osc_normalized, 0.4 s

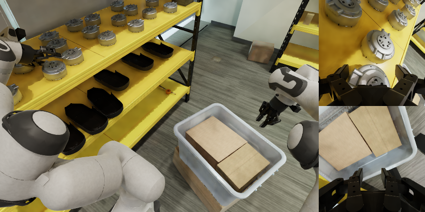R 635 -51 162, -26 24 -94, -77 -64 5, 35. L 153 802 467, 77 4 -64, 44 -75 50, 85. Camera -202 -15 959, 57 40 -72, 58 -82 -1

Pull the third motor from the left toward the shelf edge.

[0.000, 0.000, 0.000, 0.000, 0.000, 0.000, 0.15, 0.003, -0.053, 0.137, 0.000, -0.004, -0.002, -1.00]
